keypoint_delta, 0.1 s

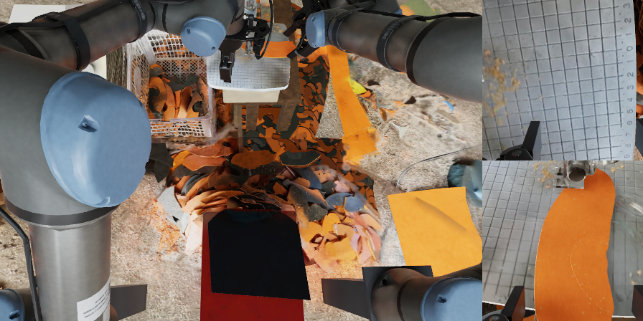R 149 745 647, -61 79 -5, -8 0 100, 78. L -26 732 548, 0 100 -1, -13 -1 -99, 68. Camera 758, 1 94 35, 100 -1 0

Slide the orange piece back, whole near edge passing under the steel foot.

R500501497499500504501500495 L500500500500500504499500496
